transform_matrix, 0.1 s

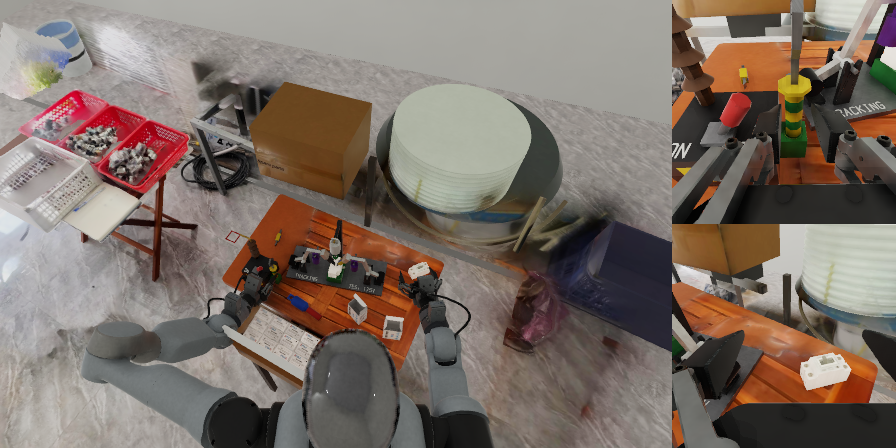R 542 -217 144, 95 14 -26, 15 -99 1, 98. L 552 276 76, 85 -40 -34, -42 -91 0, 29. Camera -110 4 1338, 57 3 -82, 3 -100 -2
right matrix: 0.260 0.151 0.954 0.542 0.046 -0.988 0.144 -0.217 0.964 0.007 -0.264 0.144; gripper: 0.098
left matrix: 0.310 -0.424 0.851 0.552 -0.147 -0.906 -0.397 0.276 0.939 -0.002 -0.343 0.076; gripper: 0.029

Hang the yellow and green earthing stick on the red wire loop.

left matrix: 0.309 -0.420 0.853 0.556 -0.146 -0.907 -0.394 0.276 0.940 -0.003 -0.342 0.075; gripper: 0.030
